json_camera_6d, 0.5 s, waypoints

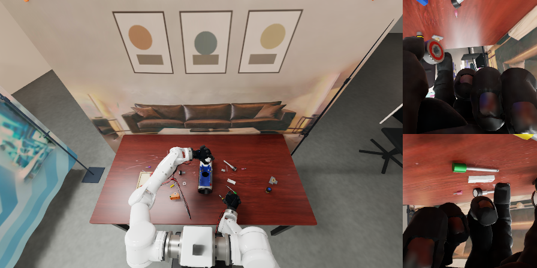R 176 457 1199, -43 13 89, -72 56 -42, 26, tips -53 -136 167, -26 -167 161, -30 -151 102, -14 -149 95, -3 -130 70. L 60 190 1150, 49 73 48, 77 -62 16, 23, tips -23 138 200, -8 161 188, -1 133 118, 2 131 100, 14 126 83. Camera 1282, -2 -63 -77
{"right": {"position": [0.176, 0.457, 1.199], "rotation": [0.553, 0.821, 0.143, -0.715, 0.556, -0.424], "gripper": 0.026, "thumb": [-0.053, -0.136, 0.167], "index": [-0.026, -0.167, 0.161], "middle": [-0.030, -0.151, 0.102], "ring": [-0.014, -0.149, 0.095], "little": [-0.003, -0.130, 0.070]}, "left": {"position": [0.060, 0.190, 1.150], "rotation": [-0.410, -0.287, 0.865, 0.766, -0.623, 0.156], "gripper": 0.023, "thumb": [-0.023, 0.138, 0.200], "index": [-0.008, 0.161, 0.188], "middle": [-0.001, 0.133, 0.118], "ring": [0.002, 0.131, 0.100], "little": [0.014, 0.126, 0.083]}}

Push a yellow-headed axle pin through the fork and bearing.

{"right": {"position": [0.168, 0.492, 1.239], "rotation": [0.522, 0.842, 0.133, -0.743, 0.526, -0.413], "gripper": 0.026, "thumb": [-0.053, -0.136, 0.167], "index": [-0.026, -0.167, 0.161], "middle": [-0.030, -0.151, 0.102], "ring": [-0.014, -0.149, 0.095], "little": [-0.003, -0.130, 0.070]}, "left": {"position": [0.060, 0.189, 1.151], "rotation": [-0.411, -0.288, 0.865, 0.767, -0.623, 0.157], "gripper": 0.015, "thumb": [-0.024, 0.139, 0.200], "index": [-0.009, 0.161, 0.188], "middle": [-0.001, 0.133, 0.118], "ring": [0.002, 0.131, 0.100], "little": [0.014, 0.126, 0.083]}}
